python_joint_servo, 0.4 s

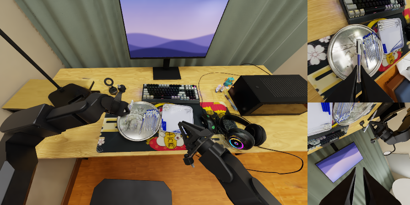R joints -122 94 109 -134 53 12 -13, 469 -262 222, 79 60 -12, -47 72 51, 17. L joints 88 -20 -74 102 101 61 -67, 582 -19 110, 25 -41 -88, -36 -88 31, 7. Torso joints 197. Base. Camera 298 -163 594, 58 2 -81, 3 -100 0
right.servo_j([-2.129, 1.632, 1.909, -2.333, 0.930, 0.213, -0.228])
right.gripper.move(0.017)
left.servo_j([1.530, -0.341, -1.286, 1.780, 1.757, 1.069, -1.163])
left.gripper.move(0.007)
torso.move(0.197)
base.move(0.000, 0.000, 0.000)

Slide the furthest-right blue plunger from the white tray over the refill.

right.servo_j([-2.118, 1.624, 1.911, -2.326, 0.936, 0.213, -0.228])
right.gripper.move(0.018)
left.servo_j([1.580, -0.218, -1.436, 1.678, 1.751, 1.285, -1.216])
left.gripper.move(0.000)
